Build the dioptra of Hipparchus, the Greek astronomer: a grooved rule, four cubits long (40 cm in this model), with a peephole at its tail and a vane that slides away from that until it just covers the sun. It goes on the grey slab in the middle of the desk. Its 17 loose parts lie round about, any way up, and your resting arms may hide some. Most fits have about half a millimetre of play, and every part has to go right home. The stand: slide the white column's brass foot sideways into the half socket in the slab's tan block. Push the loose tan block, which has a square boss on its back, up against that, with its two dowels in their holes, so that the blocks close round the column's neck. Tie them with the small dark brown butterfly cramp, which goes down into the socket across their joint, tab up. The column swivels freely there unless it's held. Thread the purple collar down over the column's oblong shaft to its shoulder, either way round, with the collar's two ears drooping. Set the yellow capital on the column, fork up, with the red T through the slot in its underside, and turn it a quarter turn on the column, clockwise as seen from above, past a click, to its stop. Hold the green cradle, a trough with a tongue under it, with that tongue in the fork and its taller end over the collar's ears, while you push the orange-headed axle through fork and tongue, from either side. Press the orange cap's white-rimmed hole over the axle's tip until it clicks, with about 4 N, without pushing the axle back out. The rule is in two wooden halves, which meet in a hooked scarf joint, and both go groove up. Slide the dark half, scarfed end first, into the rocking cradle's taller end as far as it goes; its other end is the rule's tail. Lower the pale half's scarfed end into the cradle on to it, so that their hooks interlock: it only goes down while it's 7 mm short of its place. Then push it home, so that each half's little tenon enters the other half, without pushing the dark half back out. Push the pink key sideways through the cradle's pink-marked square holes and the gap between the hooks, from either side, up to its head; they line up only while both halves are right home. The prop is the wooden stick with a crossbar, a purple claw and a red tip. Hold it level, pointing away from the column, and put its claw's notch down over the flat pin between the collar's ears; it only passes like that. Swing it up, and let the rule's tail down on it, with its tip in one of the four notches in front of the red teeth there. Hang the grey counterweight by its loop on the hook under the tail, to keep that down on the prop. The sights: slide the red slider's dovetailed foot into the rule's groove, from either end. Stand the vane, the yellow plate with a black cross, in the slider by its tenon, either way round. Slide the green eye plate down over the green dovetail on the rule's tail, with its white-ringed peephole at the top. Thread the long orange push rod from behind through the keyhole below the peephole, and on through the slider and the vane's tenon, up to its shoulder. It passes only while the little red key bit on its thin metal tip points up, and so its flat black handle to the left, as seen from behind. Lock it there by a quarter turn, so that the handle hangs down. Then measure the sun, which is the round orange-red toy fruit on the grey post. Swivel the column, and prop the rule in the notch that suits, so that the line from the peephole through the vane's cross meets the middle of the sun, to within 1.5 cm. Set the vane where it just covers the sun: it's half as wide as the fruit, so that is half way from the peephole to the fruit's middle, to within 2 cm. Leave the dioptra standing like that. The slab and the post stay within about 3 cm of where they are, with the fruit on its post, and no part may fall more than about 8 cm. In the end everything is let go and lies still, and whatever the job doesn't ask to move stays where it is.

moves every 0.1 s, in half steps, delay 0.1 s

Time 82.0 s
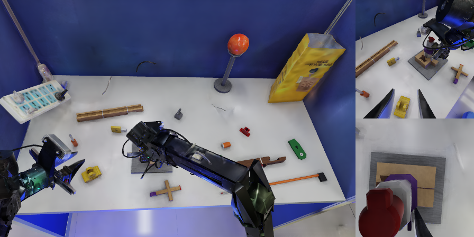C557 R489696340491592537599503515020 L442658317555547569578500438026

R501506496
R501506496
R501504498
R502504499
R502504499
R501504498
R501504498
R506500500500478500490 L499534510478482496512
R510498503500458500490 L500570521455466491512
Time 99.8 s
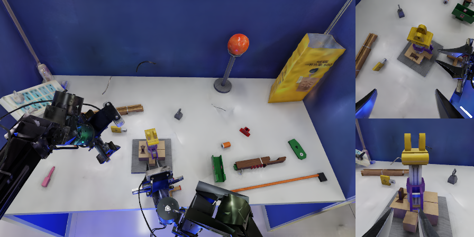C557 R485689329467506594594503533031 L457656329542580544568504427071

R416460502497494495500 L404486444506432495500
R406474514496486493500 L405494441509430492500
R403486517496482493500 L406500439511430491500
R401504525496476493500 L407510439514430489500
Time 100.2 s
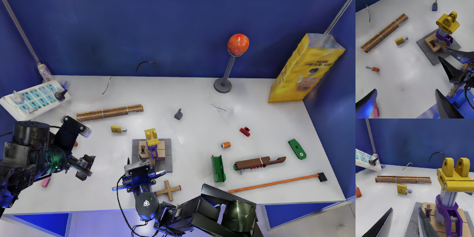C557 R468682332461508592592501539031 L440654316522575562592504462071

R400516529497472491500 L411516440517430486500
R401522533495468490500 L443512467511454491500
R401520533495468490500 L475502493503478497500
R401524533495466490500 L494502507500494500500
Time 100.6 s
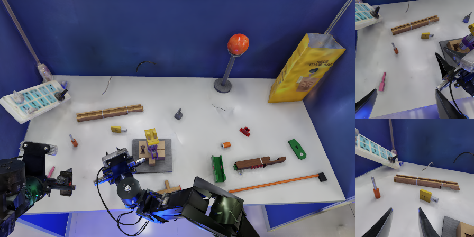C557 R449686338446513583584499555031 L430655308507569572600500490071

R401526531495464490500 L496502505
R404530534493460489500 L496502505
R404530534490458491500 L496502505
R406534535488452492500 L496502505
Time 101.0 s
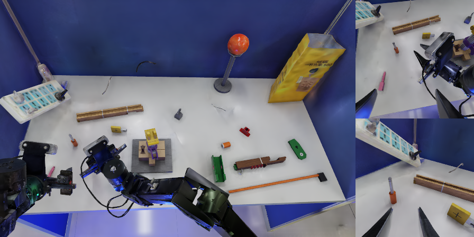C557 R431691345429520568569499572031 L429655308506569572600500491071

R407538533488448492500
R443526517492464493500
R478514498495484494500
R490496491
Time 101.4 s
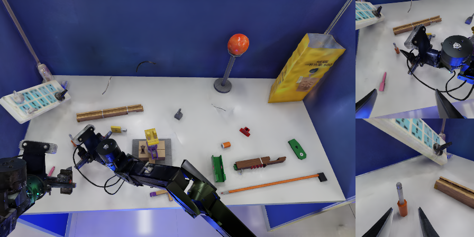C557 R421698350418527551553502585031 L429656308506569572600500492071

R492490493
R493490496
R495490496
R497492497
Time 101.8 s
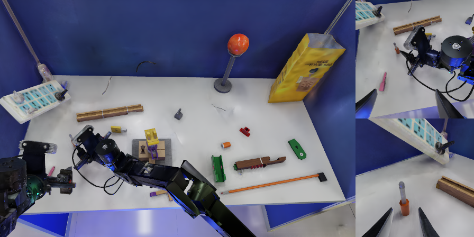C557 R421697349418527550552502585031 L429656308506569572600500492071

R497494497
R498494499
R498494499
hold
hold
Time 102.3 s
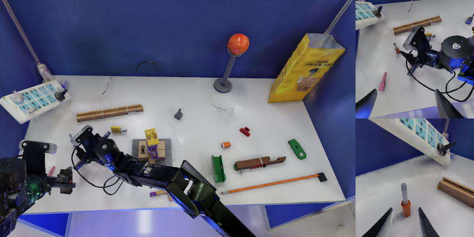C557 R420697349417527549552502586031 L429656308506569572600500492071

hold
R485502510
R469506520502502501500
R465516521
R470528518
R477524516
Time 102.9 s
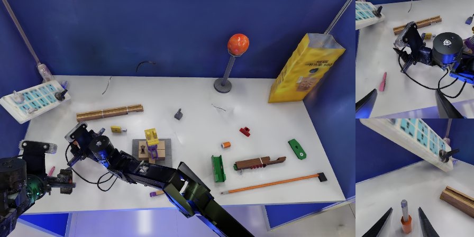C557 R413696352417525550551501586031 L429656308506569572600500492071

R483518514
R493516508
R501514504
R501512502498504499469
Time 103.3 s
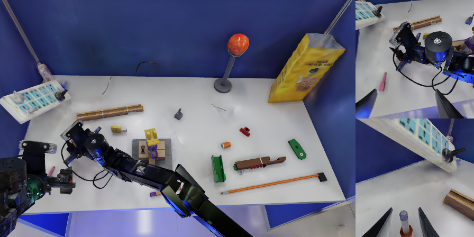C557 R411697353417525549551501586031 L429656308506569572600500492071

R501510502500504500469
R501510502500502500482
R501508502500502500494
R501508502498502499494
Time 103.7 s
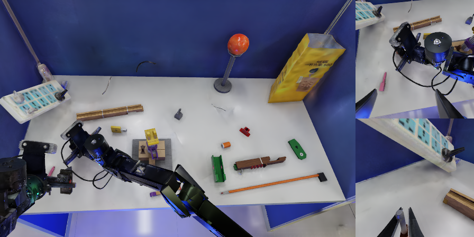C557 R411697354417525550552501585007 L429656308506569572600500492071

R501508502498502499494
R504476501
R504444499
R504448499
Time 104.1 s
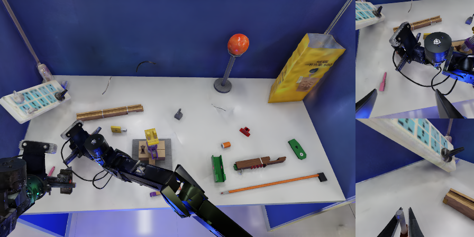C557 R411697354418527550553501585007 L429656308506569572600500492071

R500458500
R498482499
R498490499
R498488499
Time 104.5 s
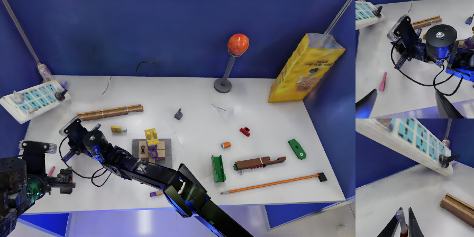C557 R411693354418527551553501585007 L429656308506569572600500492071

R498486499
R498488499
R498488499
R499488502
R499490502
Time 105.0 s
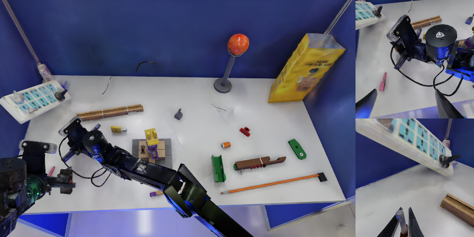C557 R411692354418526551553502585007 L429656308506569572600500492071

R500492500
hold
hold
R502504501
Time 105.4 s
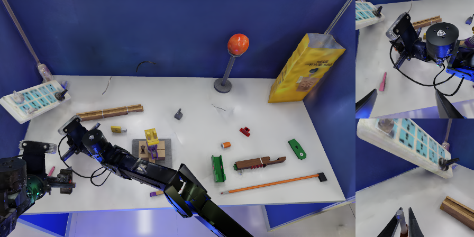C557 R411690354418525551553502585007 L429656308506569572600500492071

R502504501
hold
hold
hold
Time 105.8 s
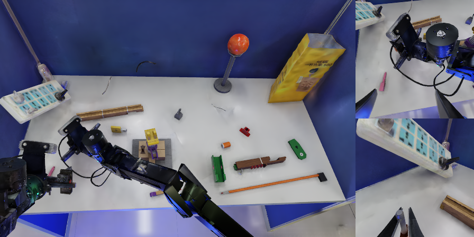C557 R411691354418526551553502585007 L429656308506569572600500492071

R516460501491508516494
R534418499482518532494
R544380498480524548494
R547374495478524554494
R553392489476520553494
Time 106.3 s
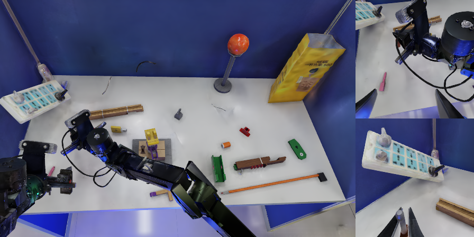C557 R419673354420514559560525576007 L429656308506569572600500492071

R559404484474518553494
R568406482474516553494
R571408479475514555494
R576414477477512556494 L518490516504490474494
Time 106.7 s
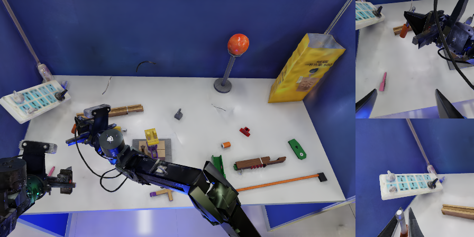C557 R432655350425500566555555563007 L429656308506569572600500492071

R578420475477512556494 L534482533509480448494
R583426472477510556494 L544474542510476430489
R586430469477508556494 L546472543510476424492
R589438466479506556494 L546468541506480423488
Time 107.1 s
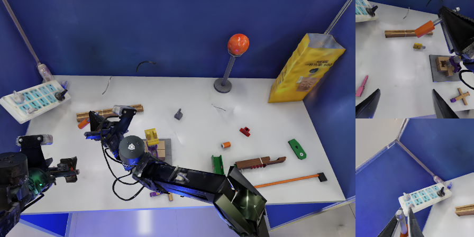C557 R449640346433486573537579550007 L436653315519561577594465505059

R592444465479504556494 L547466537504482422492
R594452463479502556494 L547462533500486421488
R596456464481502557494 L545460530499488420491
R557474477487502536494 L543460525494492421487
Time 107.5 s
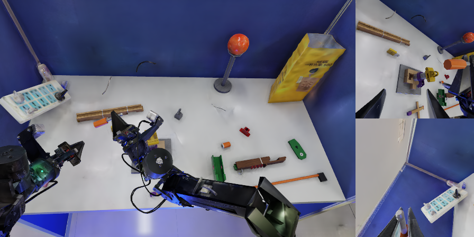C557 R468630339443473577508592538007 L444647322537547580566426514045

R519492493495500517494 L542458521492496422491
R496508499 L544458515488500421491
R494510500 L543456511486504421495
R494512500 L540456506481508423500
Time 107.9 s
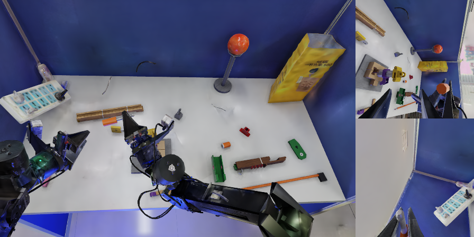C557 R471627338446470579500593536007 L451640325554531578524405521032

R494512500 L539456501478512425500
R496508501 L539458495473516428500
R496504499 L536460490471518429500
R496502499 L524472490480514454500
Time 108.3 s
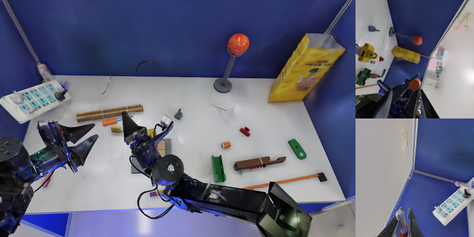C557 R471628338446471579501594535007 L458633325570515570483409537032

L512484493492508479500
L503494497499502496500
L502496499
hold
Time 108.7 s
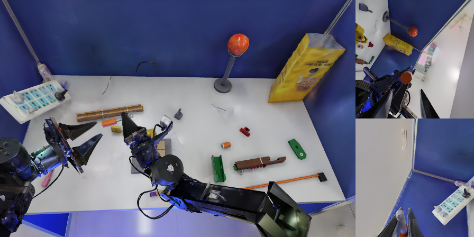C557 R471629338445471578501594535007 L459632325572511568476412540032

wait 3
L512500508
L520502516
L519502520501498498500
L513498519
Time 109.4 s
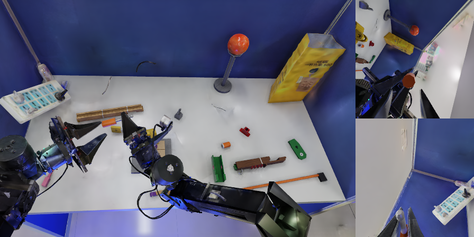C557 R470629338445471578501594535007 L462633327573512567476412541032

L512496516
L511496514
L509496513
L509498513
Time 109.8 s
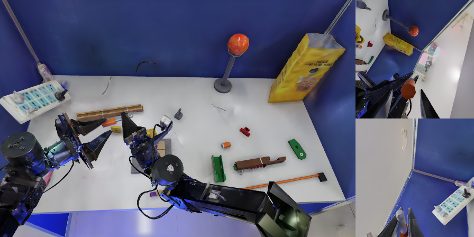C557 R470629338445471578501594535007 L465633329573511567476412541032

L509498513
L507496511
L504494507
L501494504
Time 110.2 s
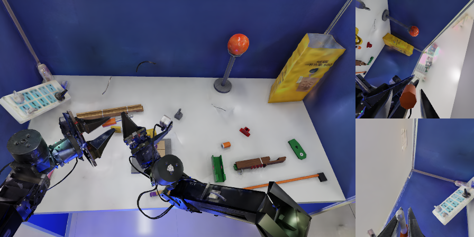C557 R470629338445471578501594535007 L466633330573511568476412541032

L499496502502498499475
L499496502502498499475
L499498502501500498486
L500502500500500500491
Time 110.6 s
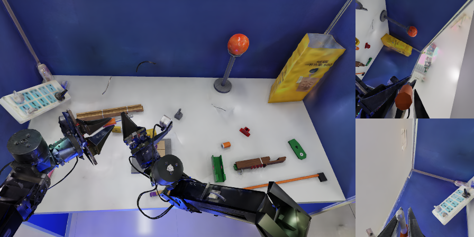C557 R470629338445471578501594535007 L466632331572510568475412540016

L501502498500500500491
L500502500500500500492
hold
hold
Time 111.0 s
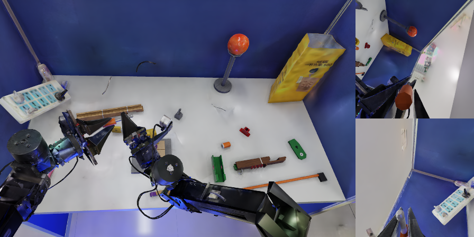C557 R470629338445471578501593535007 L466632331572510568475412540016

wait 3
R502500501
R502500501500500500514
R502500501500500500512
R502500501500500500509
hold
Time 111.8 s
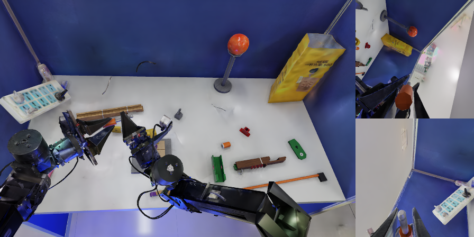C557 R470629338445471578501593536017 L466633331572510568475412540016

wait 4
R512508481
R525516464
R548502450502500486500 L502536513491502502490
R570486448503500470500 L502572528482504505490
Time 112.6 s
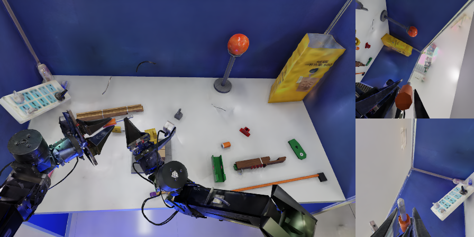C557 R475631332443473578503594535017 L466634332573512568475412541016

R588482449505498449500 L501598532476504505490
R594498451503494432500 L500598527476506505490
R596530451503492426500 L500596521476506503490
R596556451503490426500 L499596516478506504490
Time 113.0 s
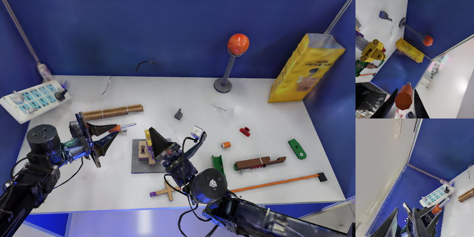C557 R495624322436488576530587540017 L466654337574526562480421558016

R588580472507490421500 L499598510478506504490
R584584491510490417500 L498598508477506501490
R577588516514488417500 L497558503485504500490
R573586528518486418500 L498518499
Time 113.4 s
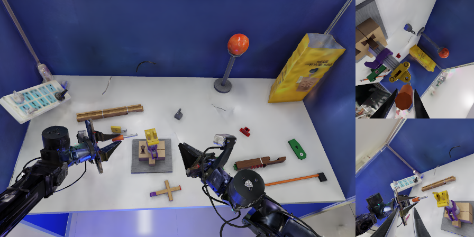C557 R512637320433515572564562547017 L466672339575537555483431570016

R578580527520480418500 L501496498
R587574522519476420500 L501496498
R596566506517468428500 L501496498
R603562491515462434500
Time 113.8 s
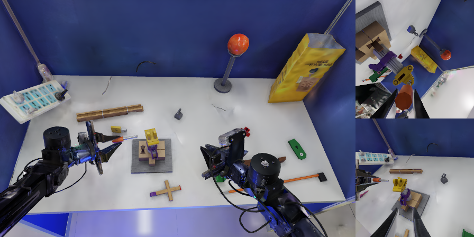C557 R529652325438539568578521559017 L466672339575537555483430570016

R575570485491480453528
R548580485467504471528
R532590491452532480525
R533594495447548480511
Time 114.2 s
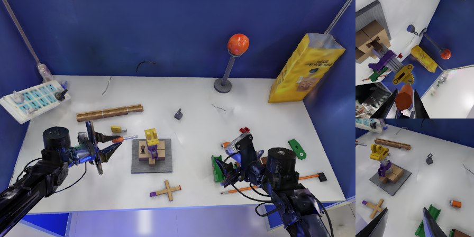C557 R541665323447561560580512558049 L466671339575536555483430569016

R530610498450556479511
R531622501455560474506
R535628496467562469500
R538622492481562465500
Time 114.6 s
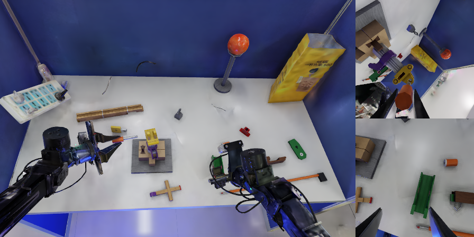C557 R545688322478583551596510525059 L466671339575536555483430569016

R528572498492540477500
R517524505501520490500
R508498509502508499500
R508500502
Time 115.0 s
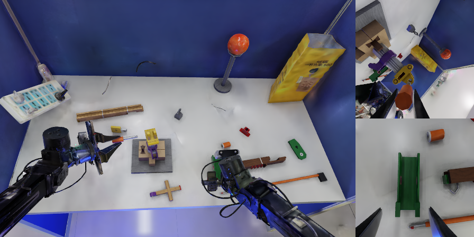C557 R548697322494586551600502509059 L466671339575536555483430569016

R506502500
R504502499
R504502499
R504500499
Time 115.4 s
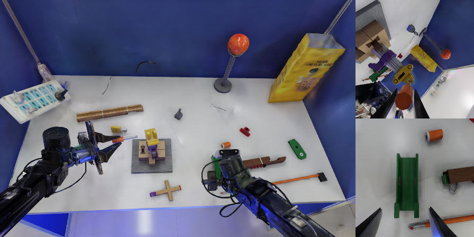C557 R549697322495586550600501508059 L466671339575536555483430569016

hold
hold
hold
R501516511502500501500
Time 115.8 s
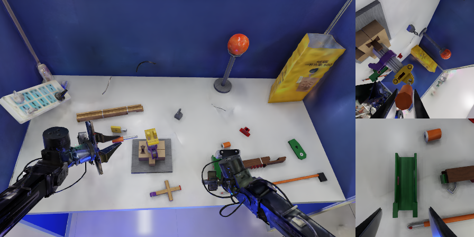C557 R549697322495586550600501508059 L466671339575536555483430569016

R500532523504502501500
R498536527
R496532528506500502500
R496524522
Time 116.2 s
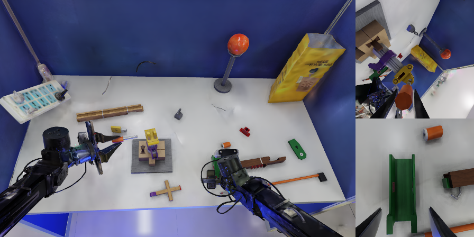C557 R549703326497586551600500506059 L466671339575536555483430569016

R495520517
R495510509
R495504503
R496502501502496501464
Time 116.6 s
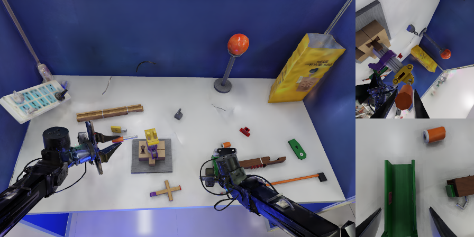C557 R549706328497585552600500505059 L466671339575536555483430569016

R496502501502496501464
R498502499499498502477
R498502499499498502489
R496502499499498502489
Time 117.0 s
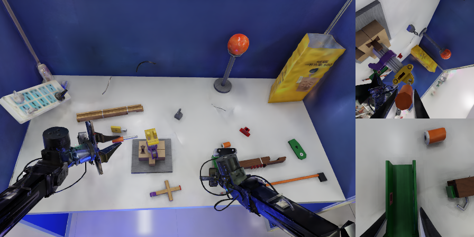C557 R549706328497585552600501506034 L466671339575536555483430569016

R496500499500498500489
R499468498
R499438498
R500448500
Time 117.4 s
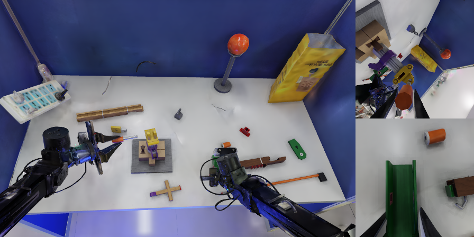C557 R549700328496585553600501506034 L466671339575536555483430569016

R503482497
R504500495
hold
R501496502
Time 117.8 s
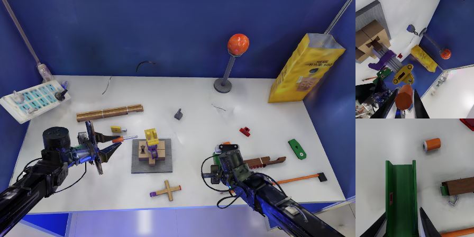C557 R549698327496585552600501507034 L466671339575536555483430569016

R499496502
R499496502
hold
hold
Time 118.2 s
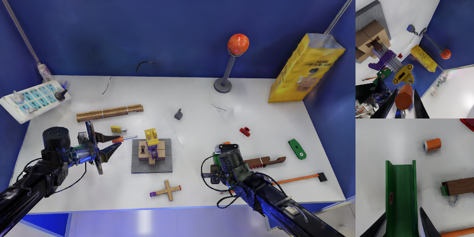C557 R549698328496585552600501507034 L466671339575536555483430569016

hold
R477472520500498500490
R453444540
R436428548499496502490
R436432540
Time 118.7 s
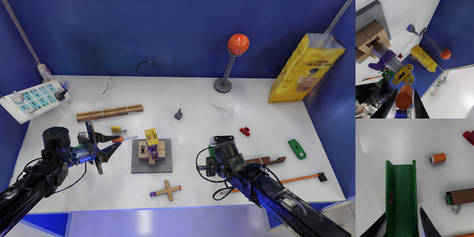C557 R541689335494585553600501509034 L466671339575536555483430569016

R434434533494498500490
R433434530494496500490
R431434523496496499490
R428434518496496499490
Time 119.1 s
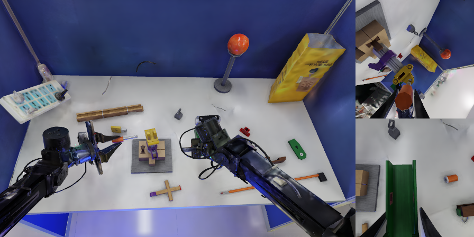C557 R526675342492585551599502513034 L466671339575536555483430569016

R428434512
R427436506496498499490
R423442498497496497490
R418448495495494496490
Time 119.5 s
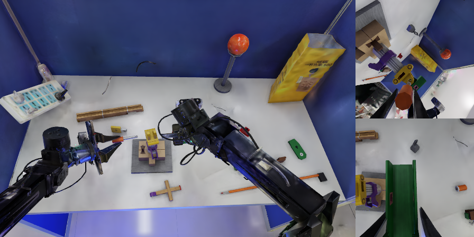C557 R510661344489586551599503517034 L466671339575536555483430569016

R419466491495494496490
R424482488497494497490
R434502489497494497490
R440512493498494499490
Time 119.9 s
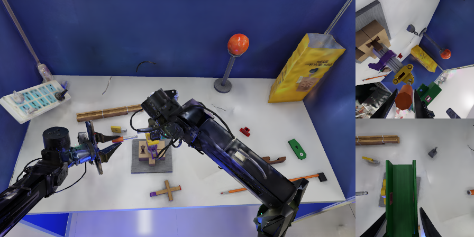C557 R494656343487587548597502523034 L466671339575536555483430569016

R466528496
R484536499
R497524503
R496504505
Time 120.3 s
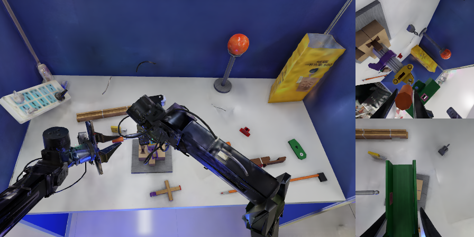C557 R489663342487588546597501524034 L466671339575536555483430569016

R499494504
R501492502
R501492502
R501494502
R499494502
